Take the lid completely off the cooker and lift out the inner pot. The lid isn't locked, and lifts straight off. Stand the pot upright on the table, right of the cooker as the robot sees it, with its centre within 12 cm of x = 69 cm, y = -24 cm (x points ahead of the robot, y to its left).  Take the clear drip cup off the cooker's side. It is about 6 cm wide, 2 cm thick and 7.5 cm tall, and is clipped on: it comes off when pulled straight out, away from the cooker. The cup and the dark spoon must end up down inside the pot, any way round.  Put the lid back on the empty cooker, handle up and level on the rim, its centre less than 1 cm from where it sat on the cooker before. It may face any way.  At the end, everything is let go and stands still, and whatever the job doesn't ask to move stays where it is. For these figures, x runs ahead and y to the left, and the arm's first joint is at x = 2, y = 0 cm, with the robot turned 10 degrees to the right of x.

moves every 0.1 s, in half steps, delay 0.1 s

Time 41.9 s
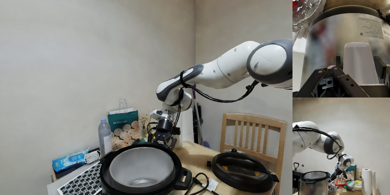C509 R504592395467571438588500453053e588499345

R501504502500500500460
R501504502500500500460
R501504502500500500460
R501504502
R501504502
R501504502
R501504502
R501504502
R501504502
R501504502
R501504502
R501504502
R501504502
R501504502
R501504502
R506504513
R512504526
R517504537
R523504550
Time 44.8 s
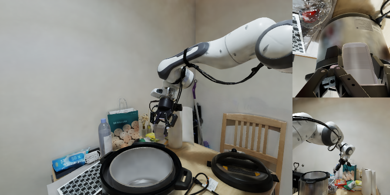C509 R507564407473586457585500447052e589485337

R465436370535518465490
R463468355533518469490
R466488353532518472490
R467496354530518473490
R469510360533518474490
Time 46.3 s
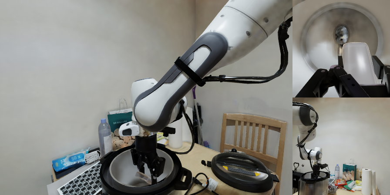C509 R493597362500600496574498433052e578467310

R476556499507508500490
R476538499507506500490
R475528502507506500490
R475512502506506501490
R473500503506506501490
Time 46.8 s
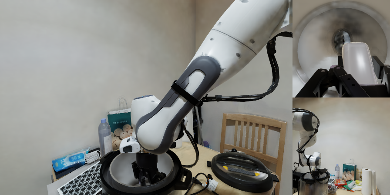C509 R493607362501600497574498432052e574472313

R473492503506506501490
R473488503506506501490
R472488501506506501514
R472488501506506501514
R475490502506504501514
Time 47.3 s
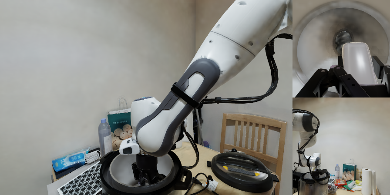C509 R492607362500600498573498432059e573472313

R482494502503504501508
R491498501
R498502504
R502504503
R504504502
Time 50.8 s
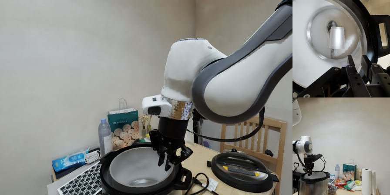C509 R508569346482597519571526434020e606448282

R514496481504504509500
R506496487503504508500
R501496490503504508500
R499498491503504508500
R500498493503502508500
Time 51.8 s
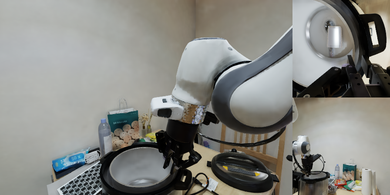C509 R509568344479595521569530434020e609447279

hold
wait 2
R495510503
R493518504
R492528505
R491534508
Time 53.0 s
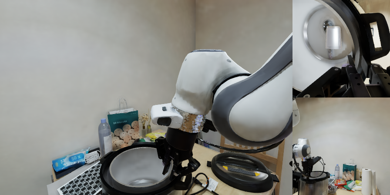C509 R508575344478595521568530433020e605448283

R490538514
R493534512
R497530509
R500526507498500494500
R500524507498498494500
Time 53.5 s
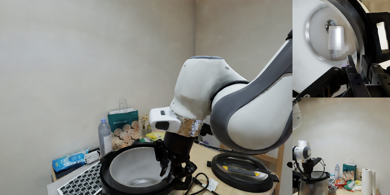C509 R506577346477595521568531433020e603449285

R501522504498498494500
R501522504
R501518504498500494480
R501514502498500497480
R500506500499500498483
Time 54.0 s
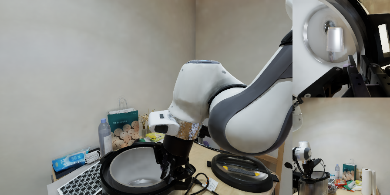C509 R507580346478595520569530434008e601449287

R498498501499500498492
R498498501499500498492
R498498501499500498492
hold
hold
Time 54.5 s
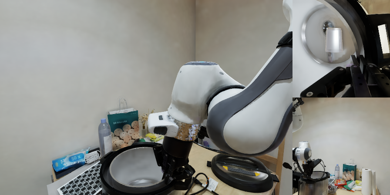C509 R507580346479596520569529434008e601450287

hold
hold
hold
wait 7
R498478501
R501460502
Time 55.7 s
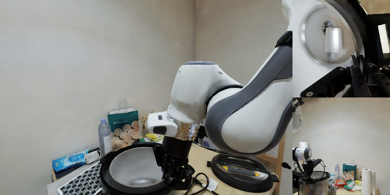C509 R507580346480596520569528433008e601450287

R501426502
R499392503
R499360503505498504493
R501336502508498505493
R502326499509496506493
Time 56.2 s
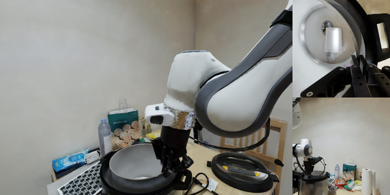C509 R507571347482597517568524431008e605449283

R501324497509496506493
R501326497509496506493
R499330498507496507493
R499318503508496509493
R502304506508496509493
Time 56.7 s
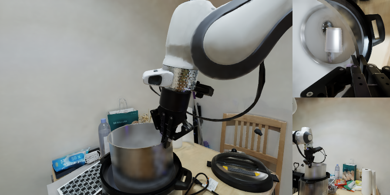C509 R507547346483597517569524432008e614447275

R523316547508496509493
R546334582507498507493
R570378622507498507493
R583414646506498506493
R588446657506498506493
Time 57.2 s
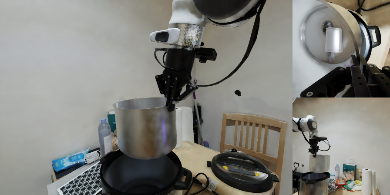C509 R515525360482597518569526432008e620447273

R586460661506498506493
R580468660506498506493
R574468662506498506493
R573466663507498507493
R570464667507496507492
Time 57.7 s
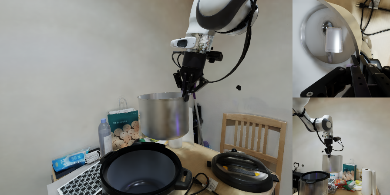C509 R536526390482597517569525432008e617447282

R570472667507496507493
R570484667508498505493
R561522649508498505492
R551556634508498505492
R531594602509498503492
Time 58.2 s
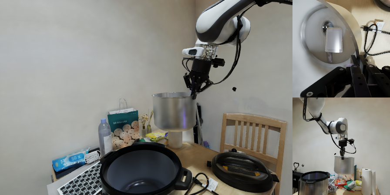C509 R550533413481597516569525432008e611449294

R514618579510498505492
R499632553512498504492
R493636533512498504492
R494632520512498504492
R495624515513498506492
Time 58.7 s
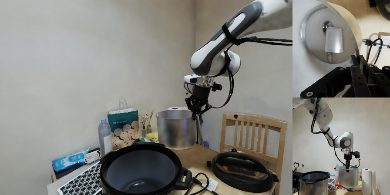C509 R552568420481597515569524432008e601456308

R495604515513498506492
R496590517513500506492
R496566519513500506492
R496550519513500506492
R494528520513498506492
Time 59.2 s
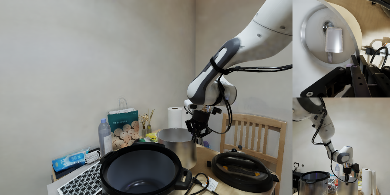C509 R552592420481597515569524431008e595462317

R496514519514498503492
R495496522514498503492
R496490519512498504493
R496490517511500502493
R498494516509500503493
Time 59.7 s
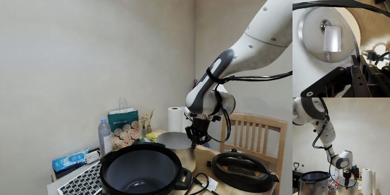C509 R552596420480597516569526432008e594465320

R500500514511500502493
R500504514510498501493
R502504513510498501493
R502504513509498499493
R503504512509498499493
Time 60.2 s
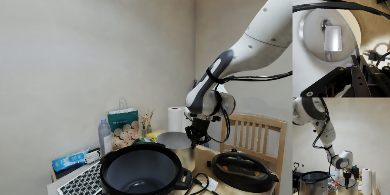C509 R552596421479596517569527432008e594465321

R503504512509500499493
R503504512509500499525
R503504512509500499525
R502504511507498500523
R503502505504498499514
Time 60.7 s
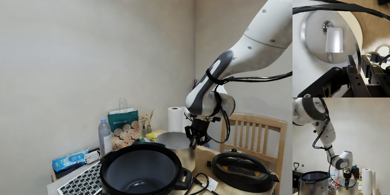C509 R552597422479596519568528433026e594465321

R503496501503498501506
R502492499
R501492497
R501492494
R500492493
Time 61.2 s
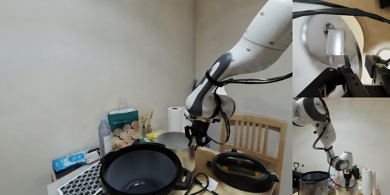C509 R552597423479596520569529434033e593466322

R500492493
R500494493
R501496494
R503498493
R501500494
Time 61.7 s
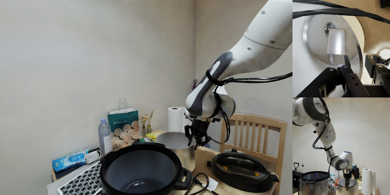C509 R552596423479595521569530434033e594466321

R502500496
hold
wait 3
R502484496
R507466493
R522436486499502498538
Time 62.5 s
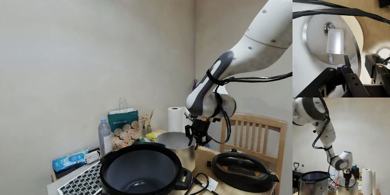C509 R552594422478595521569530434034e595463319

R538412478497504499538
R566424476491526497535
R586446475485548495526
R608482480481566493518
R621510484480574494509
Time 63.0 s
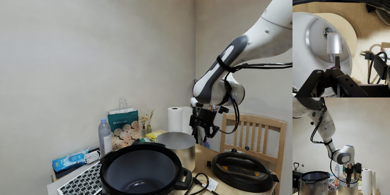C509 R563583421481596520557527423070e600459314

R623528487480578494500
R622534492478578493500
R617532496480578491500
R613532501480578491500
R613534505480578491500
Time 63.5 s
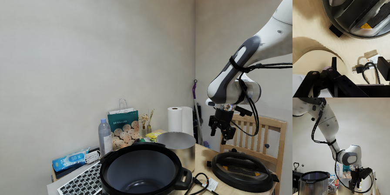C509 R588588418491599513511514402071e603458314

R617538507480578491500
R612542511481574489500
R606544517482572490500
R585544521483564489500
R569544525486558490500
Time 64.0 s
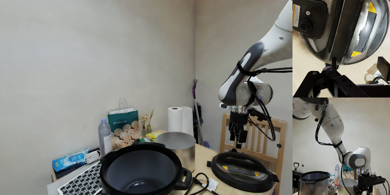C509 R608595416497600503470502405071e604460318

R548550526490542492500
R535554528493528493500
R524552525496518493500
R516546525497512495500
R509532528499510496500
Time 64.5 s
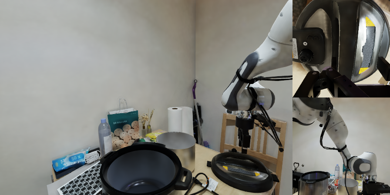C509 R613603415498600499458498409071e602464323

R504518528502508496500
R502510529502506496500
R502506529502506496500
R504506528502506496500
R504506528502506496500
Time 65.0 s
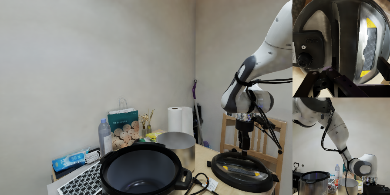C509 R613604416498600499457498410071e602466325

R504508524502504496500
R503508515
R501506509
R502502503
hold
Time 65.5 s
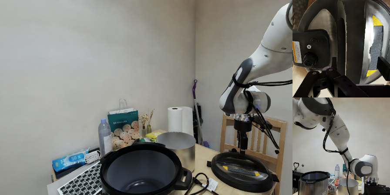C509 R613605419500600499455499411071e601467327

R502496499
R502496499
R501496497
R501496497
R502496496
R501496494
R501496494
R501496494
R501496494
R501496494
R501496494
R499498496
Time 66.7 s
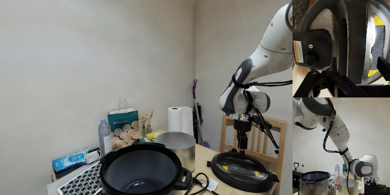C509 R614605420500600500455500411071e601467327

R499498496
hold
hold
hold
hold
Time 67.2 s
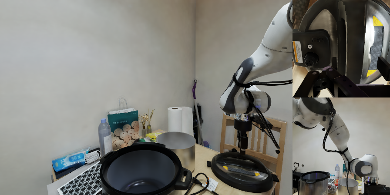C509 R614604419500600500455500411071e601467327

hold
R500518500500500500490
R500532500500500500490
R501550502500500500493
R501562504
R503562508
R501558509
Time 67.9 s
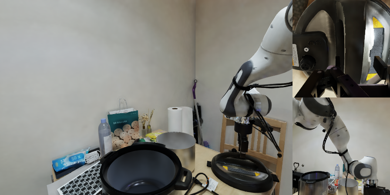C509 R614610418501600500455500411060e601468328

R500542512
R498528516
R498518516
R498514518
R498512518
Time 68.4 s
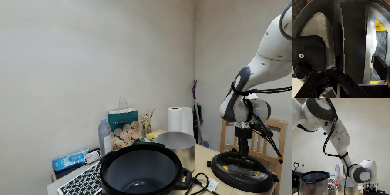C509 R614613417501600499454500411060e600471330

R496512517
R498512516501498502460
R500512512500498500460
R500508507500498500460
R501504504500498500460
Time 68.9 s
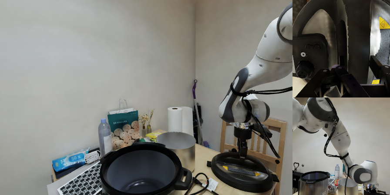C509 R614615419500600500455500411039e600472331

R501500502500500500461
R500498500500500500465
R500498500500500500465
R500498500500500500465
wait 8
R500482500
R500464500
R500426500
R500388500
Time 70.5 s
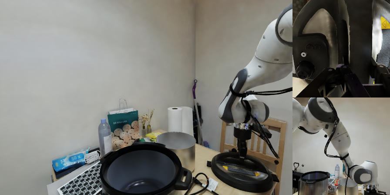C509 R614615419500600500455500411035e600471330

R499336498
R494298494
R491278489
R488272482499506503490
R480280473499506503490
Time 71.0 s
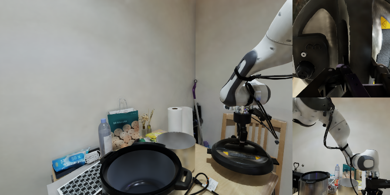C509 R614589422501600500458501409035e604462321

R470288465498506501490
R443306453500500500490
R421320444500494500490
R391348432500478500490
R373370423499464498490
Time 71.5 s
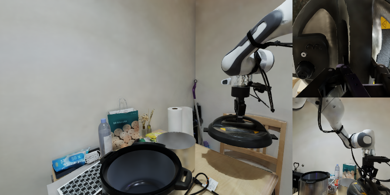C509 R604558418499600500463500407035e611453305

R360400417499458498490
R353420414501454497490
R354442411501456497490
R356458410501456497490
R359468408502456499490
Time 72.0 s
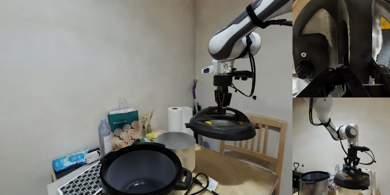C509 R574547406499600499490499400035e612450296

R363474410502454499490
R364476412502454499490
R363476415502454499490
R362476416502454499490
R359476420502454499490
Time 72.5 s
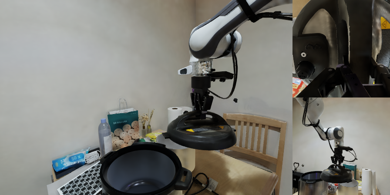C509 R543547389500600499523499403035e607450293

R355476427502454499490
R349476433503454501490
R345476438503454501490
R344476440502456499490
R350478442500460500490
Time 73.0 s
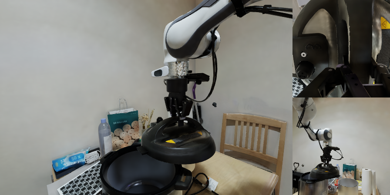C509 R514548375500600500550500414035e599452294

R357478445500464500490
R373484451499468498490
R387488459499470498490
R410496468499474498490
R430502477500476500490
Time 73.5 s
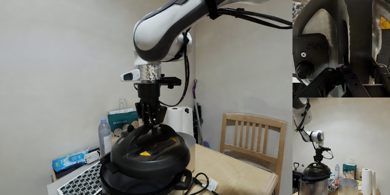C509 R494551366500600500566500425035e589455296

R455504486500484500490
R474502493500492500490
R484490498
R488480500
R488472500
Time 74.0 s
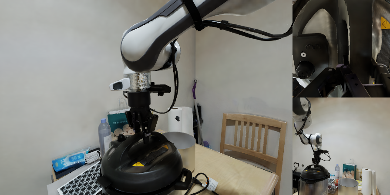C509 R490556364502600498571498429035e584458298

R488468500
R492472498
R497478495
R503488493
R508494495
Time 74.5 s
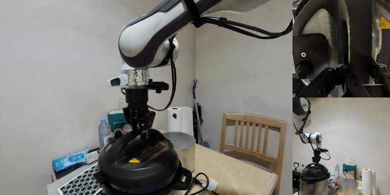C509 R487552364499600500571501430035e584458298

R511500495
R511502495
R509502496
R507502496
R504502495
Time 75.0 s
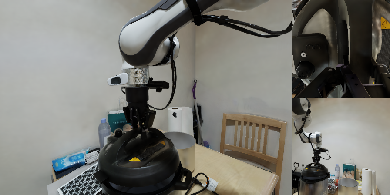C509 R488552364500600500571500429035e585458298

R504502495
R502500496
hold
hold
hold
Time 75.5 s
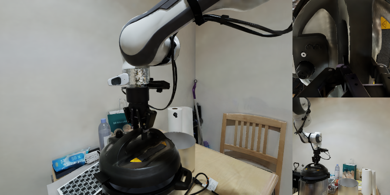C509 R488552364500600499571500429035e585458298

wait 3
R498510501
R499518503
R499522503
R498526504
R493524507
R491522508
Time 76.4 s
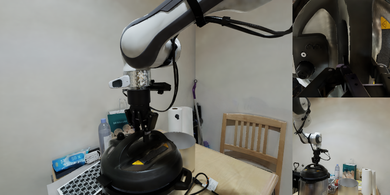C509 R490555363501600499571498429035e585458298

R489520509
R487520509
R487520509
R485522510
R485518510
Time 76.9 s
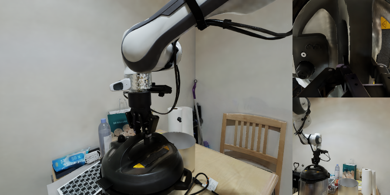C509 R490556363501600499571498429035e585458298

R485518510
R487518509
R487518509
R487518509
R487518509
R488518508
R492518505
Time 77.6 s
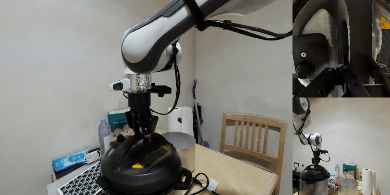C509 R489557364499600500571500429035e585458298

R497512502
R498504501
R498504501
R498504501
R498504501
R498504501
R498504501
R498504501
R499504503
R501504502500498500540
R501504502501498497540
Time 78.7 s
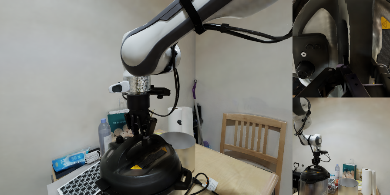C509 R488558364499600500571500429035e584458298

R501504502501498497540
R503504501501498497531
R506502501502500499523
R506498501502500499514
R506496501502500499506
